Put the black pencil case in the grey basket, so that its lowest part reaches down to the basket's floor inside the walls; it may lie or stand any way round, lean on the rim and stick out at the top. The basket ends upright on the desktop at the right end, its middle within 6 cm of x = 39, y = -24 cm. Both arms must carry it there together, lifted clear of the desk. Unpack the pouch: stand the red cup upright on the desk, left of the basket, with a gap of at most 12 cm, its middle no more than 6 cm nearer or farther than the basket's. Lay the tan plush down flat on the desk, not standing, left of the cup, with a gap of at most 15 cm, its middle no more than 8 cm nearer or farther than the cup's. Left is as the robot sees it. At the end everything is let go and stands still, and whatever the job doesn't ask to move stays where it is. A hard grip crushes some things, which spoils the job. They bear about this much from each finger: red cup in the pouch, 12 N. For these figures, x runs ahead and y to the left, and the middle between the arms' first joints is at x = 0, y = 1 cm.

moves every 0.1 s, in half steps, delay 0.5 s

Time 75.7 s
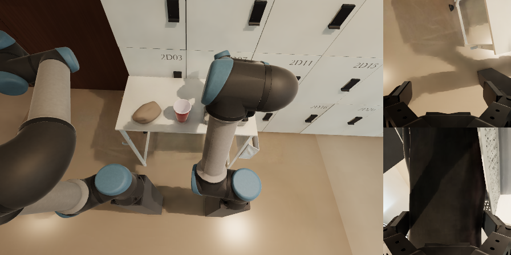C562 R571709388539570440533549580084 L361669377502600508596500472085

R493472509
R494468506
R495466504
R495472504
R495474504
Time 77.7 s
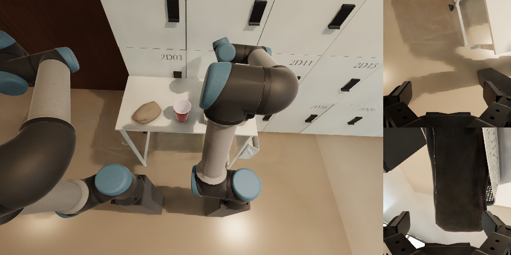C562 R567695392539570440533550580084 L361669377502600508596500472085

hold
hold
hold
hold
hold
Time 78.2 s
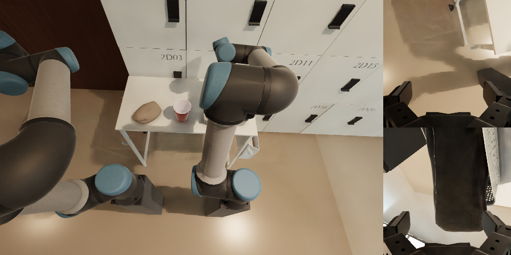C562 R567695392539570440533550580084 L361669377502600508596500472085

done
